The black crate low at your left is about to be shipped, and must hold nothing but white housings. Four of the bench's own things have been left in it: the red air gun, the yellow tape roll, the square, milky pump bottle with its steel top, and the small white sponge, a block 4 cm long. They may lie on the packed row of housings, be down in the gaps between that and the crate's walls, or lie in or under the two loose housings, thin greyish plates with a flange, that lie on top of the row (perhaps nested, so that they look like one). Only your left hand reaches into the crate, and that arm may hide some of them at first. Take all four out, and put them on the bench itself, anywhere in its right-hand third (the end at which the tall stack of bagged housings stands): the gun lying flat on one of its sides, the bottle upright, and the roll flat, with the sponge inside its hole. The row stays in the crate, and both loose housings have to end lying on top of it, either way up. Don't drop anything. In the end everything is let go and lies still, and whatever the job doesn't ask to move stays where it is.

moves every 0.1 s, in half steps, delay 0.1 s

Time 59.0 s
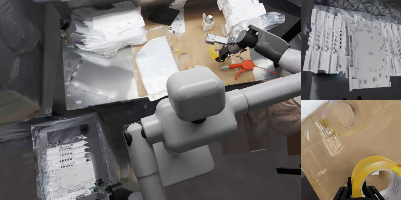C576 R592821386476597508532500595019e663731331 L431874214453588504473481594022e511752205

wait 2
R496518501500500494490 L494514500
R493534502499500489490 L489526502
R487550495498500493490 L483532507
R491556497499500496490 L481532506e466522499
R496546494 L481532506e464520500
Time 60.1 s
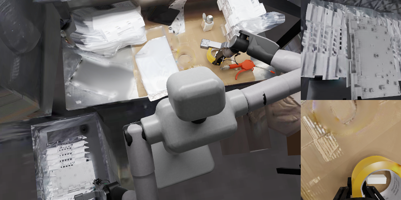C576 R591834387482598508532498595019e661738336 L426885214454588503473482594022e503760206

L494506504502502501478
L499500502500502500488
L499500502500500500494
L499500502500500500494
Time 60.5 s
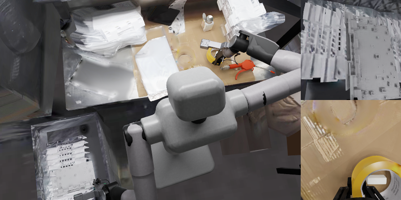C576 R591834386482598508532498595019e661738336 L425886215453588504473481595007e502761206

L499500502500500500494
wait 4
R500500500500500500517 L497482509504500501494
R500500500500500500517 L492462518
R500480500500500500514 L468468550
R500460500 L445484581502500501494
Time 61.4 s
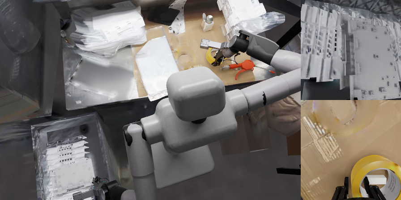C576 R591833386482598508532499595033e661737335 L423882218454589504472482594007e501761207

R504430499 L428492619
R510412497 L421494625
R511424499 L434504606
R510444501 L448514586
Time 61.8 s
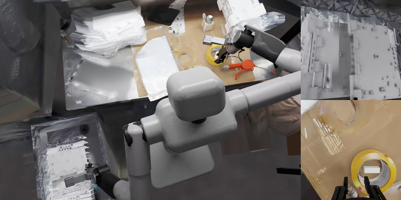C576 R592819386482598508532498595033e663732332 L410881240453588506473480594007e494768210

R505472498 L475526542
R502490501 L490530518
L499520497
L498506499
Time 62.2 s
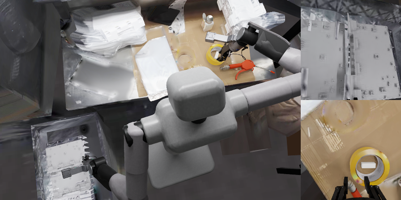C576 R593815386482598508532498595033e663730330 L407887245453588506473479594007e490774213

hold
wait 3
L498500499500500500515
L498500499500500500515
L498500499500500500513
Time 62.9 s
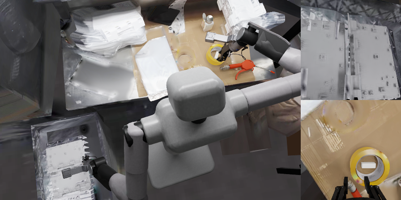C576 R593815386482598508532498595033e663730330 L407886246453588506473479594018e490774213

hold
hold
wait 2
L509484499
L518468498
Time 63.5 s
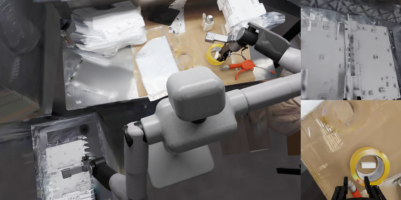C576 R593815386482598508532498595033e663730330 L407885246453588506474479594021e491773212

L534446493
L543430491
L537440491
L529456491
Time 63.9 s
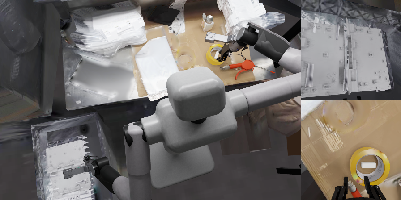C576 R593815386482598508532498595033e663730330 L413874245453588507474479594021e496767209

L517478493
L510492495
L505500498
L503500497
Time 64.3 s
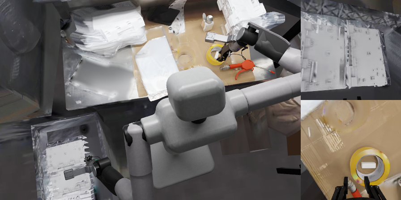C576 R593815386482598508532498595033e663730330 L414871245453588507474479594021e499763207

L503500497
L503500497
hold
hold
hold
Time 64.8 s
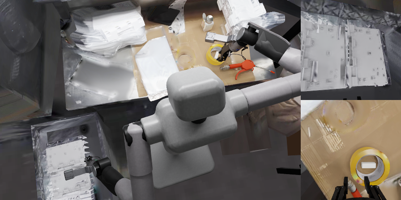C576 R593815386482598508532498595033e663730330 L415871244453588506473479594021e499763207

hold
hold
hold
hold
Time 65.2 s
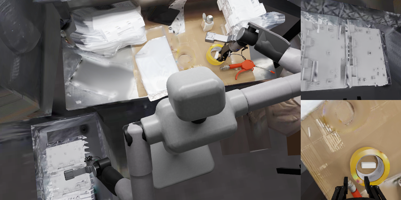C576 R593815386482598508532498595033e663730330 L415871244453588506473479594021e499763207

hold
hold
hold
hold
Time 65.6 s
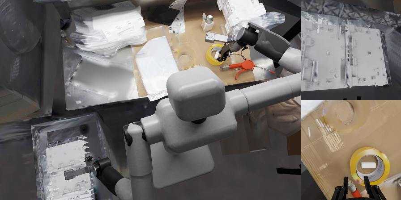C576 R593815386482598508532498595033e663730330 L415871244453588506473479594021e499763207

hold
hold
hold
hold
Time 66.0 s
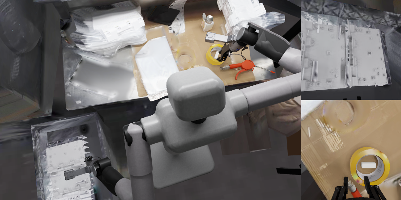C576 R593815386482598508532498595033e663730330 L415871244453588506473479594021e499763207

done
